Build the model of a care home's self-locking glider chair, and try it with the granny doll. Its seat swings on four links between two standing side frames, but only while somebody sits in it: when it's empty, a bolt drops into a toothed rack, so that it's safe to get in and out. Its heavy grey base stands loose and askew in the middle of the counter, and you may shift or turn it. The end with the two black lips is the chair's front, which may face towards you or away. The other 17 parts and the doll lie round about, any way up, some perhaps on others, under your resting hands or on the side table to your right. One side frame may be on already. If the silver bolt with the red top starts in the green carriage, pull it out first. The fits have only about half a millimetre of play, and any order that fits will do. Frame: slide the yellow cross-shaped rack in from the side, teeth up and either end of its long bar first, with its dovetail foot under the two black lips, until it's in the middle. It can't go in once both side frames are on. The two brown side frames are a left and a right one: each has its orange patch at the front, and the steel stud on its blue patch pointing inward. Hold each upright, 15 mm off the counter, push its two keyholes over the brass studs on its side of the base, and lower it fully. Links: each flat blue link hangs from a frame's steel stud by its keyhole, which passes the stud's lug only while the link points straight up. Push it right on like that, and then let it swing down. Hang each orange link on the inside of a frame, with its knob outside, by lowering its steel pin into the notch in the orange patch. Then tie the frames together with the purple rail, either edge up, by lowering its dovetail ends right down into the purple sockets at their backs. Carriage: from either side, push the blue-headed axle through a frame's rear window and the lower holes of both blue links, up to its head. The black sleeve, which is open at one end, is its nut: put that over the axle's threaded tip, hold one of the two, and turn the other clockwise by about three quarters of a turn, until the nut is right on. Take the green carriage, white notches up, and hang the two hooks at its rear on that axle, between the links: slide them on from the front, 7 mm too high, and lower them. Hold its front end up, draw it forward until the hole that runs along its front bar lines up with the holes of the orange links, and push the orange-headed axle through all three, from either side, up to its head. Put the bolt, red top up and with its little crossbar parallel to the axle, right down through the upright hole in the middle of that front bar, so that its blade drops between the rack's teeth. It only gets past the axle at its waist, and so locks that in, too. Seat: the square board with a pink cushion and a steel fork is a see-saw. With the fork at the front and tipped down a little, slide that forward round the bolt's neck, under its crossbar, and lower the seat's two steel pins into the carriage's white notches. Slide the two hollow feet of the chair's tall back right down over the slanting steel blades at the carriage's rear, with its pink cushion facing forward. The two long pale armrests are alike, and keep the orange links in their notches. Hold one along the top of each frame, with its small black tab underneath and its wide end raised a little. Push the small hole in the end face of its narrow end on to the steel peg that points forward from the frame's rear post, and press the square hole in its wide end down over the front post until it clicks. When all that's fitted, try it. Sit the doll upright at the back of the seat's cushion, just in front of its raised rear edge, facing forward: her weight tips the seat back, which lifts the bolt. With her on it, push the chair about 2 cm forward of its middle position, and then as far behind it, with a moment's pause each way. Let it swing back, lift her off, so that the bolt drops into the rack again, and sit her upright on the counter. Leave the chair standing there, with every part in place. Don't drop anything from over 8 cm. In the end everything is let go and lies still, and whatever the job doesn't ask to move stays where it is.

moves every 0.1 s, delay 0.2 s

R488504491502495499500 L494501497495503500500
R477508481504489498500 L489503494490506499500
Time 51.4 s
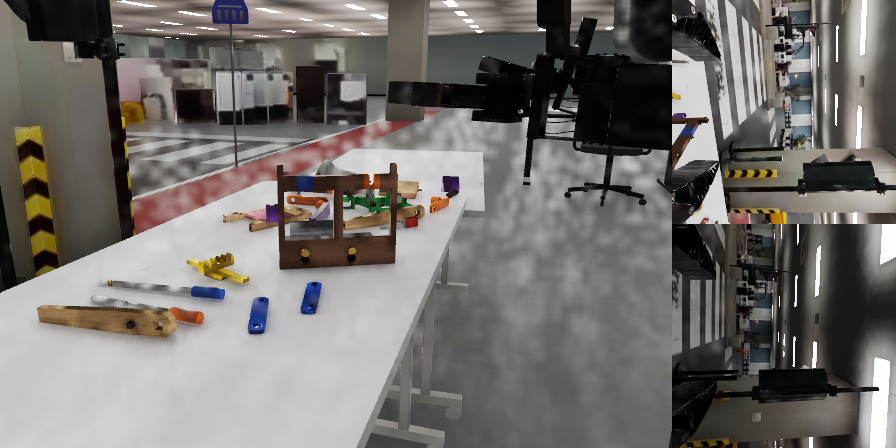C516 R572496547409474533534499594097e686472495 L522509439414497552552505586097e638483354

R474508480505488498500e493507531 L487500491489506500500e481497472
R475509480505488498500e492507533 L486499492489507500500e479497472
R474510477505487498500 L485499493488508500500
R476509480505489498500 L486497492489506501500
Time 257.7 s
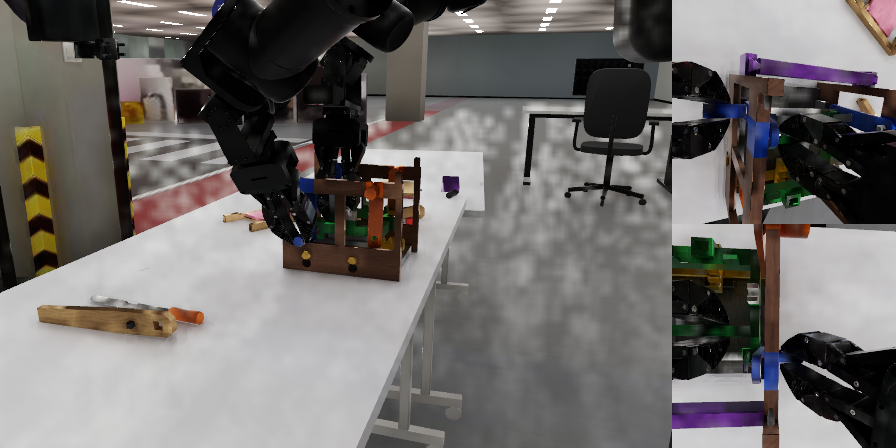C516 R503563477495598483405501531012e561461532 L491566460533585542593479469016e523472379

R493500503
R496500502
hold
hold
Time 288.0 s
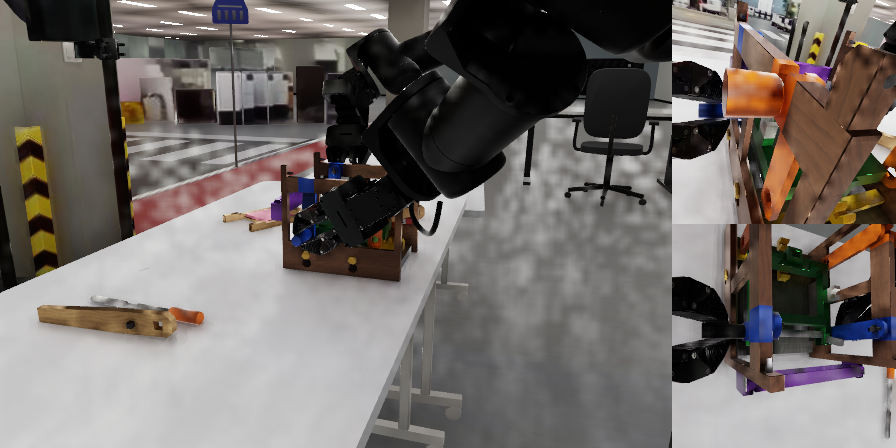C516 R505566506490584446405509531017e587473550 L491565461445544571548586484017e548487349

R497501503495501481490 L500503499506499516490
R496501503495501482490 L499503498505499516490
R496502503498501490490 L498503498503500509490
R497502504501502497490 L499503499
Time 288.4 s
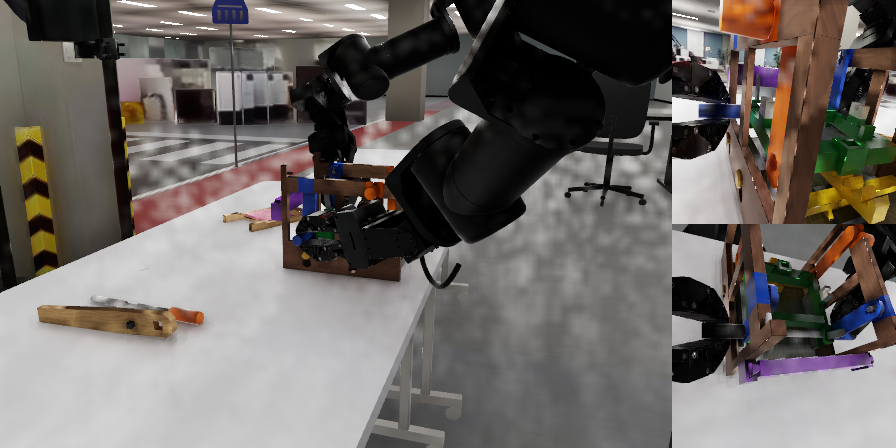C516 R505566505514578439412537528017e573474538 L491565461436522574524597492017e552492353

R499501503
R500501502
R500501502
R500501502
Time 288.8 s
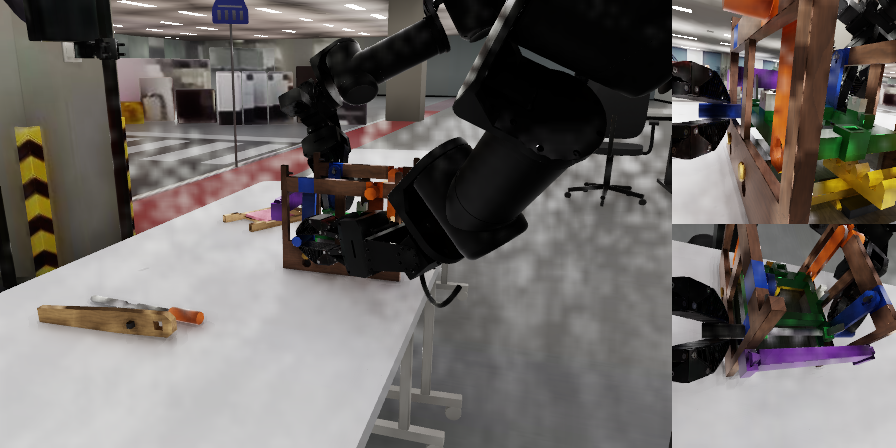C516 R504566506517576438414543529017e566474530 L491566461435517574519598494017e553494355

R500501502
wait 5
R500500501500500500514 L499500499499499500514
R500500501500500500513 L499500500499499500513
R501500500500500500510 L500500500500500500510
R500499497 L502498502
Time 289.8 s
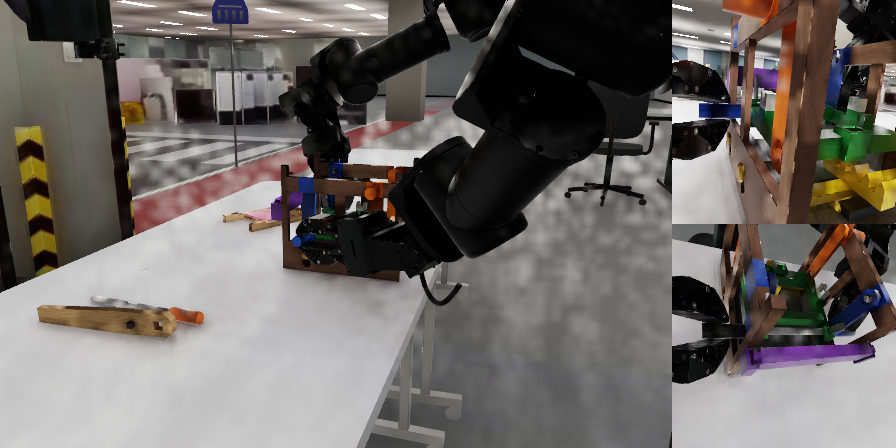C516 R504566506517577438414543529021e566473530 L491566461435518574520598493021e553494355

R500499497 L501498501
R500499497
R500499498
R500500498502499508500 L500499501498500493500
R500500499505499515500 L500499500495500485500
R504498499505499517500 L498495501495500482500
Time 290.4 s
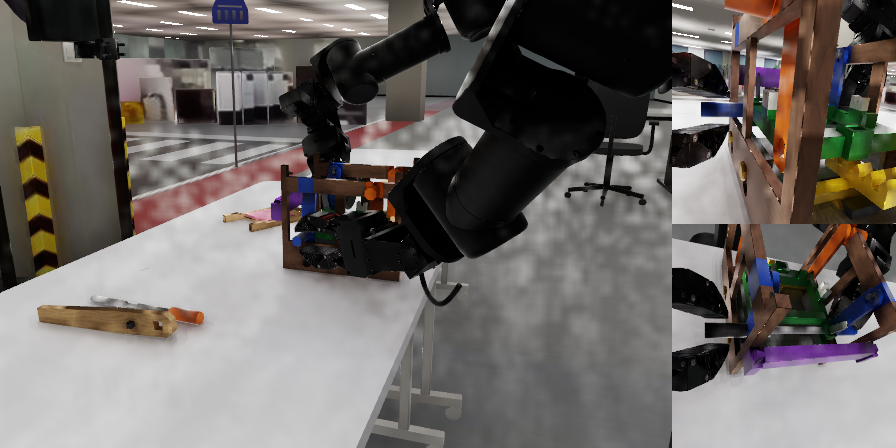C516 R504566507515578439413540530027e569473532 L491567460436521574522597492028e553493355

R503497495505499518500 L499495502495500482500
R504498496505499518500 L498495502495500483500
R504499497505499518500 L498495502495500483500
R503499497505499518500 L498496501495500483500
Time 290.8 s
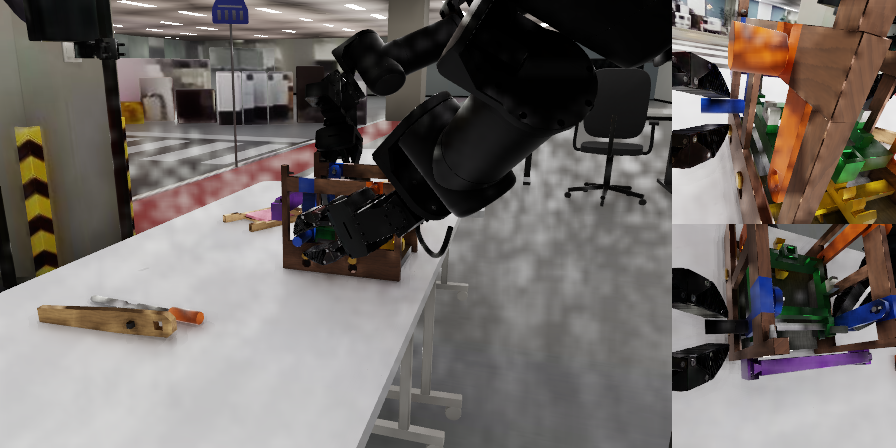C516 R503566507494584446406514533027e584473548 L491567460444543571547587485029e549488350

R503499497506499517500 L497495502495500483500
R503499497506499517500 L497495502495500483500
R504499497505499518500 L496494502495500483500
R505501497505499518500 L495495501495500483500
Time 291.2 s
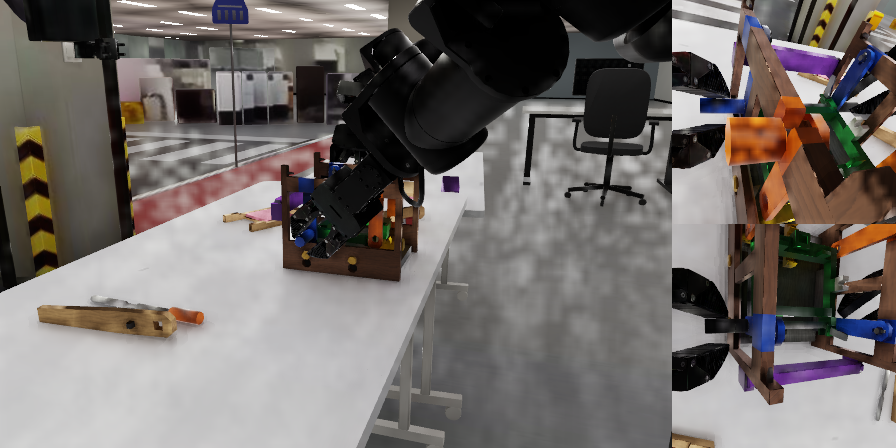C516 R503566507471584454406485532027e596472555 L492567460459562566569569478029e545484348

R506502497505499517500 L495495502495500484500e491497509
R505502497505499517500 L494496502495500484500e490499512
R505502498506500517500e521507500 L495496502495499483500
R506502498506500516500e519508499 L493496501495499483500
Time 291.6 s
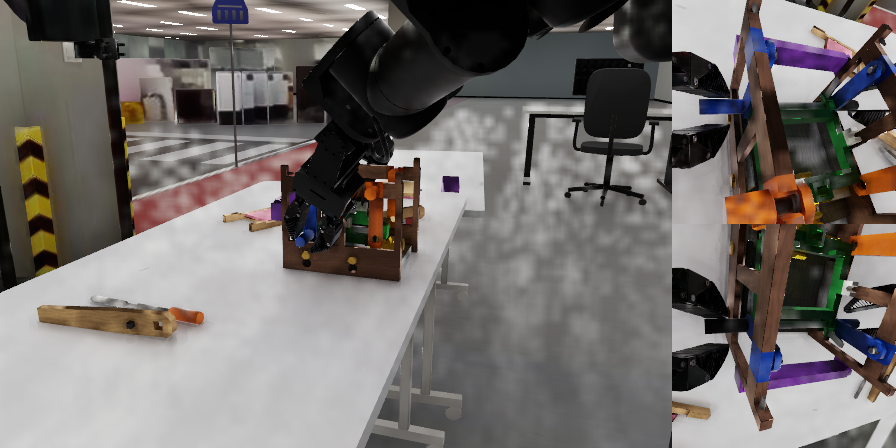C516 R503565507448576460415457529027e605472558 L492567460478577560584546472029e540481351

R504501497505500516500 L494496502495499483500
R502501499505500517500 L493497501494499484500
R505503498505499517500 L493497502494500484500
R505504499506500517500 L493498501495499483500
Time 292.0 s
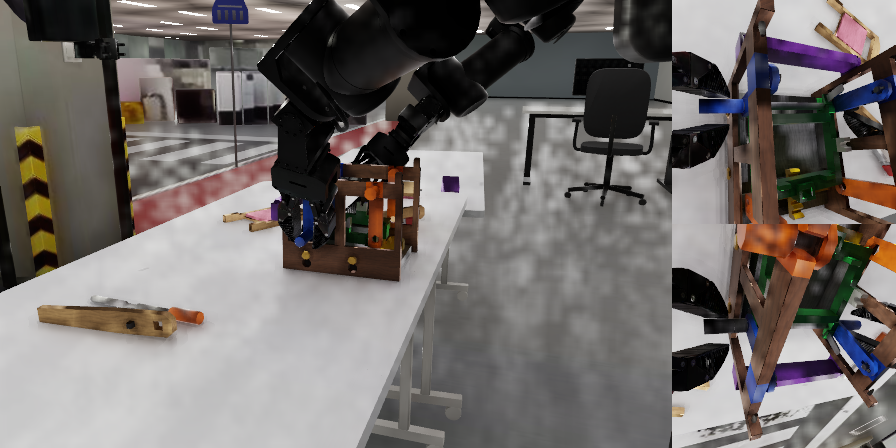C516 R503565507430563467429434524027e612475558 L492566460500584554593519470029e535480359

R504504499506500517500 L493499500495499483500
R504505498506500517500 L494499500494499483500
R504505500506500516500 L494499501494499483500
R504505500503500508473 L495500500497499491472
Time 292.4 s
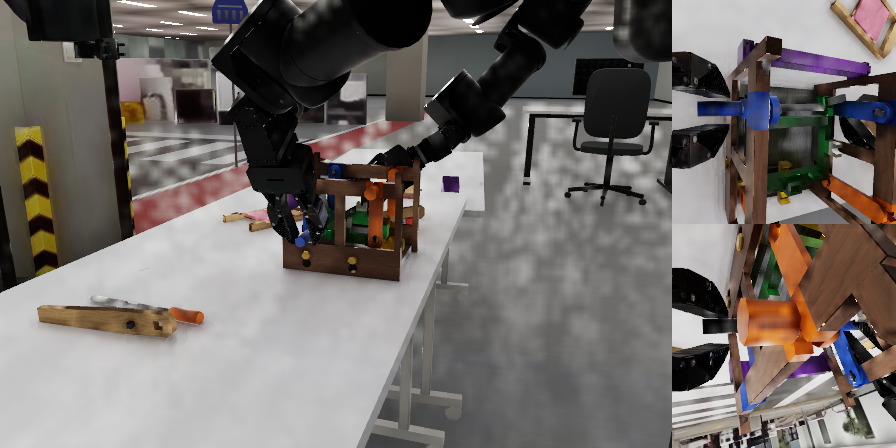C516 R503564506415544471450415517027e615478555 L492566460523586546595492469029e529478370

R502505501501500501473 L494500499499499498472
R500500501500500501482 L498500499499500500482
R500500502500500501485 L499500499499500500484
R500500502500500500485 L500500499500500500484
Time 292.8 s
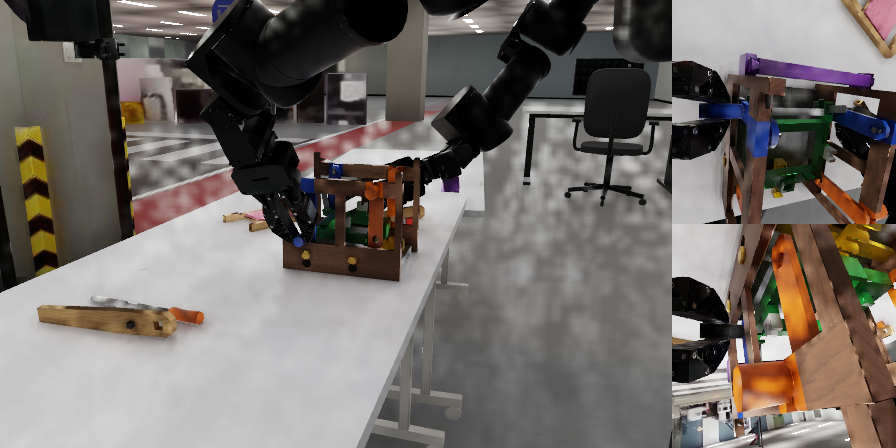C516 R504566506411536472459410514016e615482553 L491565461532584544593479471017e526477378

R499500501500500500485 L500500500500500500484
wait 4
R500500501498500492490 L500500500502500508490
R500500501496501485490 L500500500505500516490
R500499500495500483490 L503500499506501518490
